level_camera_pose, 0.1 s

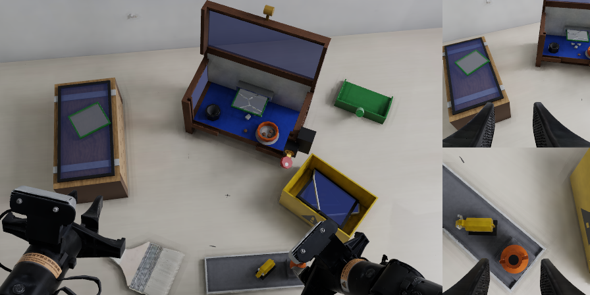R 150 866 208, -38 85 37, 72 2 69, 41. L -198 685 252, 17 52 84, 98 3 -22, 32. Camera 950, 0 89 45, 100 0 0
R537717302462585537572502569041 L451671313517552584598503478032

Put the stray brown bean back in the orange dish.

R540711303462583541574501567042 L457674319520554581596504473028
